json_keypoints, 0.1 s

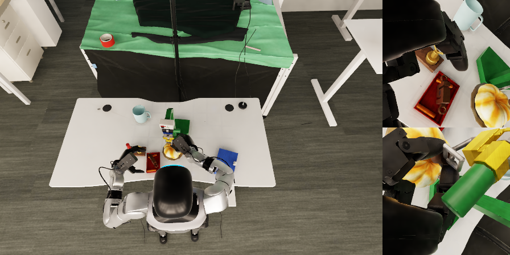R 342 29 131, 12 86 -49, 99 -15 -1, 14, tips 4 73 129, 3 95 124, -44 44 62. L 251 168 150, 0 -76 -65, -100 0 0, 92, tips 7 -24 131, 7 -134 134, -33 -36 59. Camera -162 -46 1157, 50 -2 -86, -5 -100 0
{"right": {"points": [327.1, -74.1, 189.7, 325.0, 31.9, 130.9, 358.7, 26.8, 130.5], "thumb": [4.2, 72.8, 128.8], "index": [2.6, 94.6, 124.3], "middle": [-43.5, 44.3, 62.1]}, "left": {"points": [250.6, 259.6, 228.1, 194.6, 168.2, 150.3, 306.8, 168.6, 150.0], "thumb": [6.9, -23.8, 131.1], "index": [6.9, -134.4, 133.7], "middle": [-32.8, -36.3, 59.0]}}

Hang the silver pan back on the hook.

{"right": {"points": [328.2, -64.6, 179.9, 333.2, 39.3, 119.3, 352.9, 36.4, 119.2]}, "left": {"points": [250.8, 259.8, 227.9, 192.0, 168.4, 150.0, 309.7, 168.8, 149.8], "thumb": [7.1, -24.5, 131.3], "index": [7.1, -133.6, 133.8]}}
